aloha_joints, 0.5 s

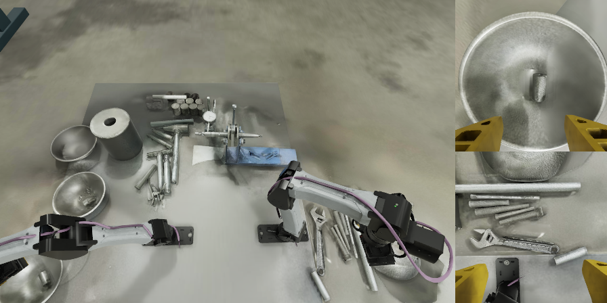R joints -123 67 86 -92 -11 -33, -81 -413 270, 1 -35 -94, -100 -3 0, 79. L joints 109 131 133 -87 7 65, -129 670 148, 9 13 -99, 69 -72 -3, 48. Camera -193 20 969, 52 -3 -85, -3 -100 2
[1.905, 2.282, 2.326, -1.516, 0.130, 1.136, 0.51, -2.152, 1.171, 1.503, -1.609, -0.198, -0.578, 0.83]

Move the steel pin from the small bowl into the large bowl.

[1.944, 2.327, 2.377, -1.568, 0.160, 1.187, 0.50, -2.153, 1.167, 1.501, -1.622, -0.208, -0.578, 0.82]
